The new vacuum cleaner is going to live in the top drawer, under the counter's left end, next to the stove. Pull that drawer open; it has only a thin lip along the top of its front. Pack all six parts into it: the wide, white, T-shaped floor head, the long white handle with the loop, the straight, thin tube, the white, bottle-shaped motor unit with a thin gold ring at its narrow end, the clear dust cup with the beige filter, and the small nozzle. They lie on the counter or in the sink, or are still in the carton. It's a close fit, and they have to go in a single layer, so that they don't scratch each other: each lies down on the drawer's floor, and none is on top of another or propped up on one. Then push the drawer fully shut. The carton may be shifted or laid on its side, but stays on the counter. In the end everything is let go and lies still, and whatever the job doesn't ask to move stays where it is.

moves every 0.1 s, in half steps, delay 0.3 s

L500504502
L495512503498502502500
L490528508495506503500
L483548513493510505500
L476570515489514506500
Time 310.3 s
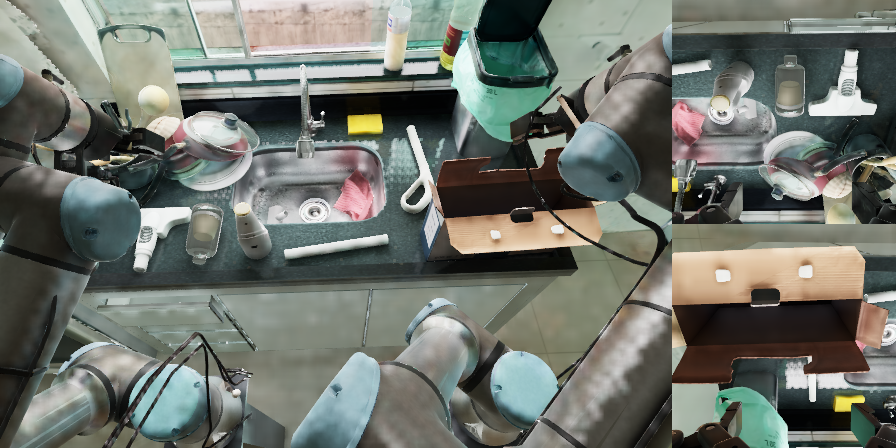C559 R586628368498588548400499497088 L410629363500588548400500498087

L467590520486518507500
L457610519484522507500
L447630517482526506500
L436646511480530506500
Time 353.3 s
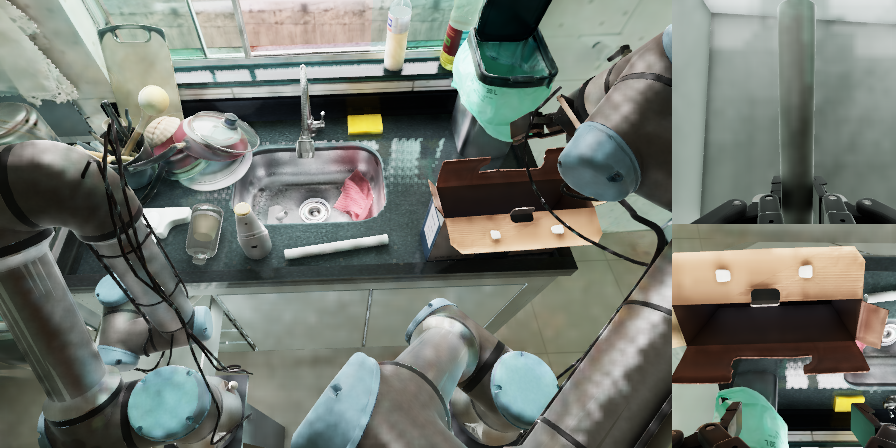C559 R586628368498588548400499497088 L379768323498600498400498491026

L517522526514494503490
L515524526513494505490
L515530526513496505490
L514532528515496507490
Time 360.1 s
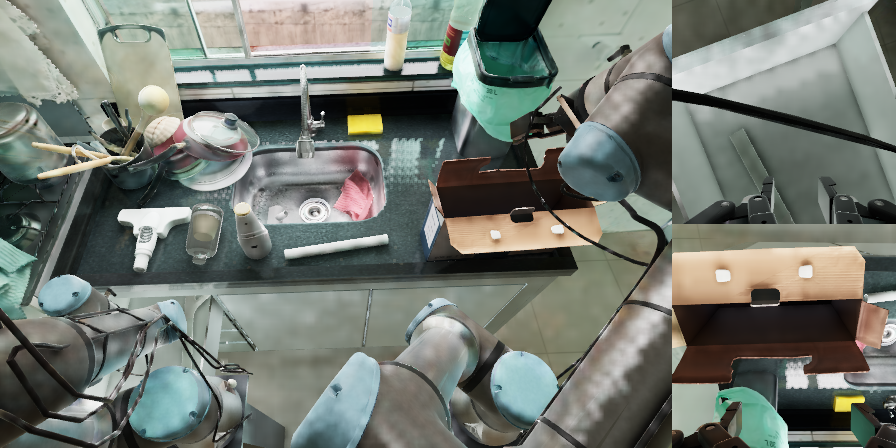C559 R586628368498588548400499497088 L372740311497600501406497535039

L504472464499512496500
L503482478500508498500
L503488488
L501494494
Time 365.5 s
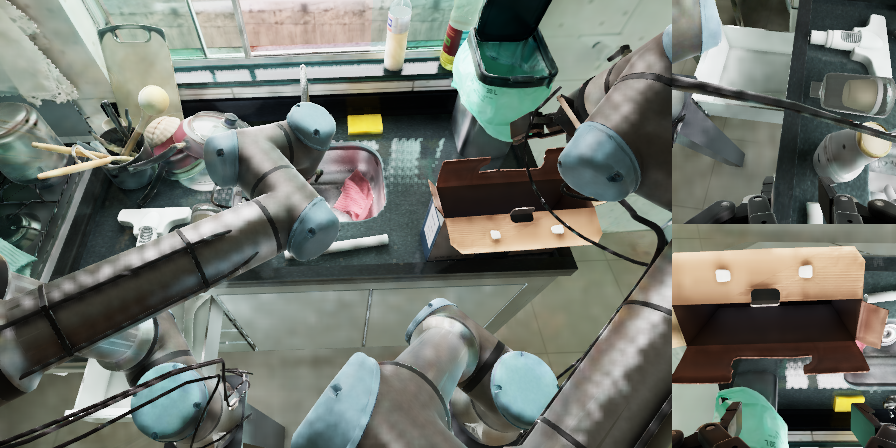C559 R586628368498588548400499497088 L457679353455589495486498599039

L518540569496530567500
L515526546497522544500
L510516529498512526500
L505510515499506514500
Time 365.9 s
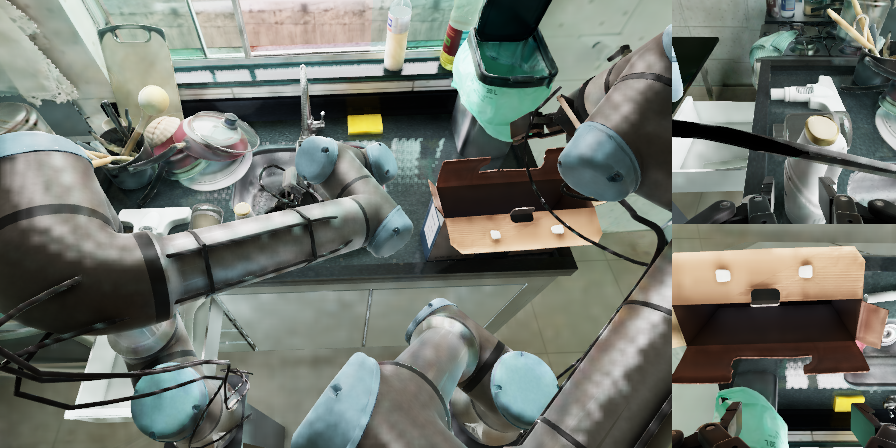C559 R586628368498588548400499497088 L457687364421561503502498600039

L502506509499504506500
L501504504
hold
hold
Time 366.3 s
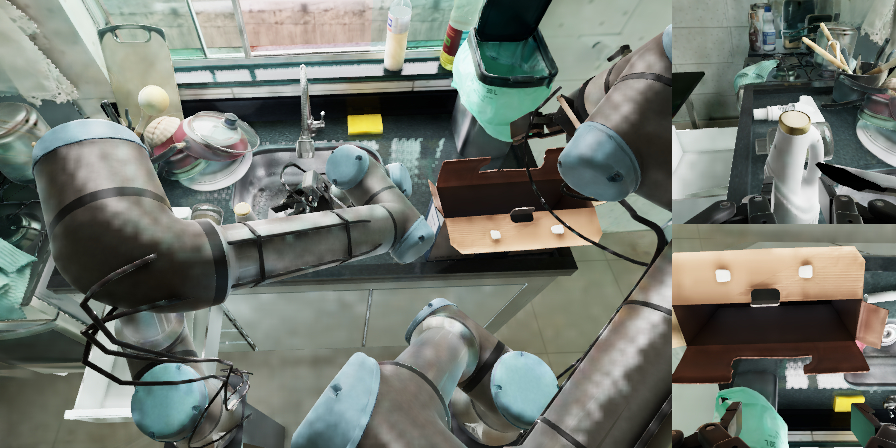C559 R586628368498588548400499497088 L458689369413549508509500600039

hold
hold
hold
hold
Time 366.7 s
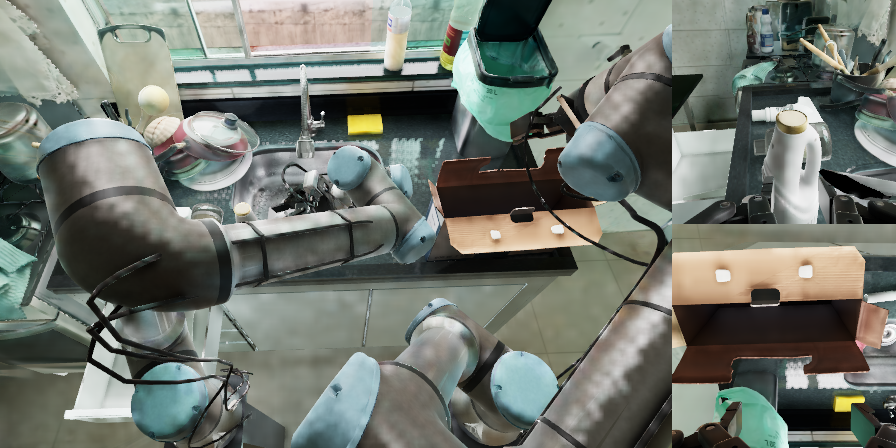C559 R586628368498588548400499497088 L458690369413549508510500600039

L498500498500498500540
L498500498500498500540
L498500498500498500540
L498498500500498500540
L498498500500500500535
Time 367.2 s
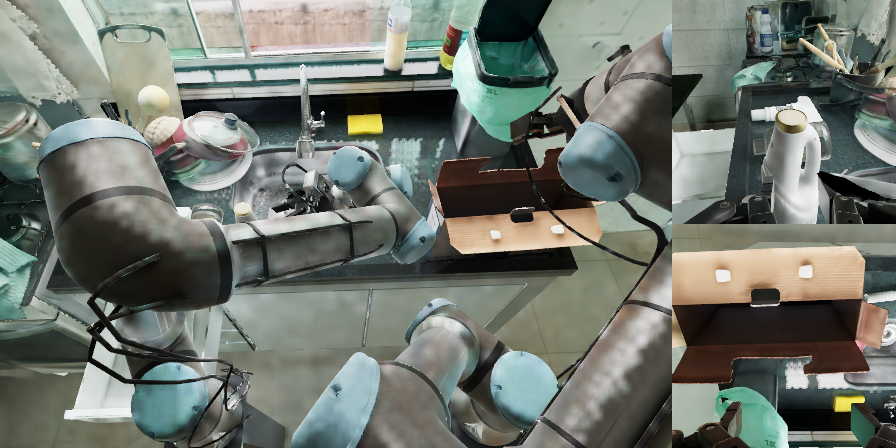C559 R586628368498588548400499497088 L458690369413549509510500600039

L500498500500500500519
L502500500500500500507
L502500502500500500508
hold
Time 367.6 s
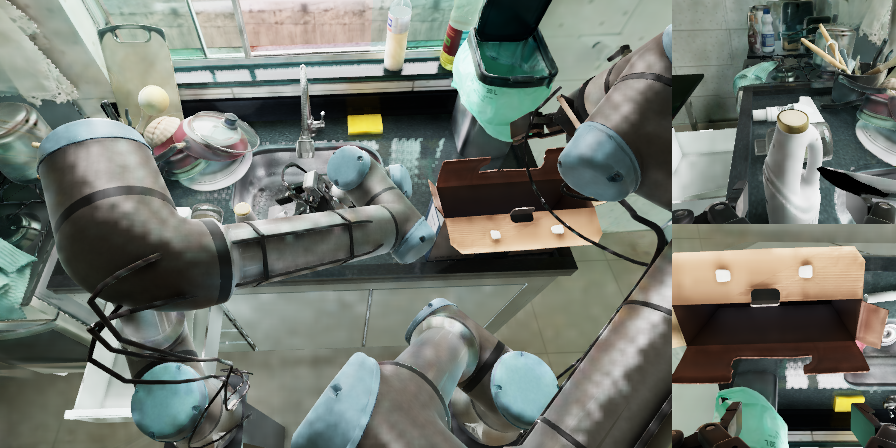C559 R586628368498588548400499497088 L458690369413549508509500600079

hold
hold
hold
hold
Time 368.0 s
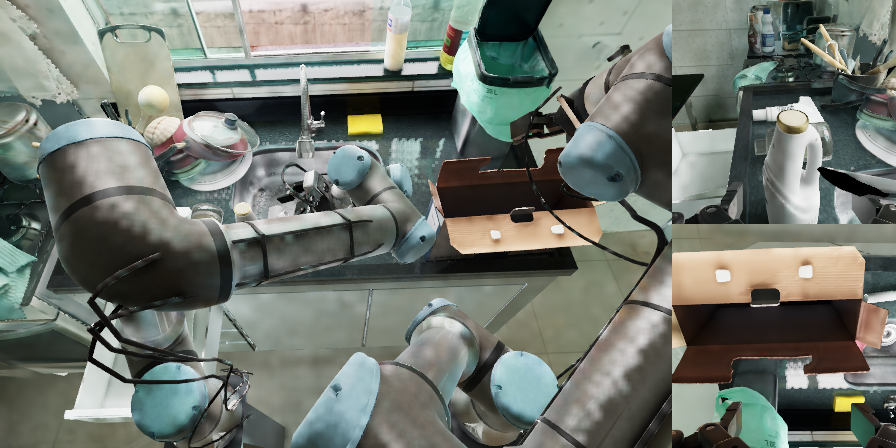C559 R586628368498588548400499497088 L458690369413549508509500600087

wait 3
L492508498500502500500
L484516499500504500500
L476526497
L474526498500506500500
L470528498
L467530499502506500500
L465532499502506500500
L465532499500506500500
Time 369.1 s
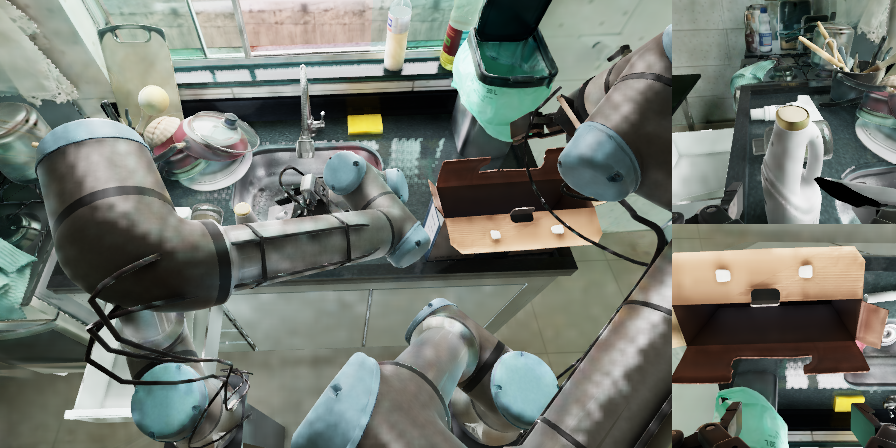C559 R586628368498588548400499497088 L456692369413549509511501599087

L463530500
L463528502
L461528502
L461526502
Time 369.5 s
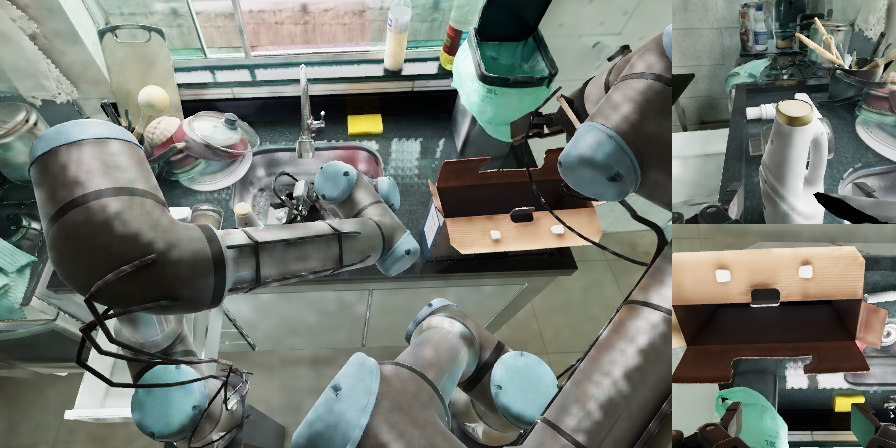C559 R586628368498588548400499497088 L452696369413548512513500599087

L458526503
L458524503
L458524505
L462520504
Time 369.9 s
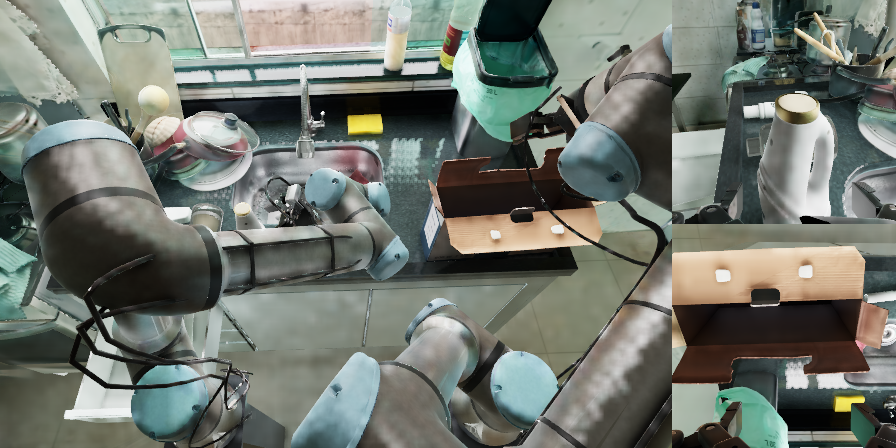C559 R586628368498588548400499497088 L448700369413548512514501599087

L466518505
L469516503
L473514502
L477512503
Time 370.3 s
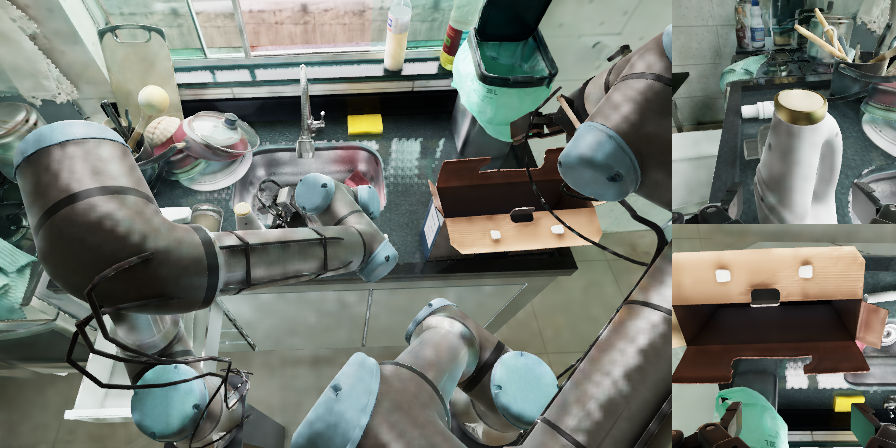C559 R586628368498588548400499497088 L443703370413548512514501599087

L479510502
L481510502
L485506501
L490504500
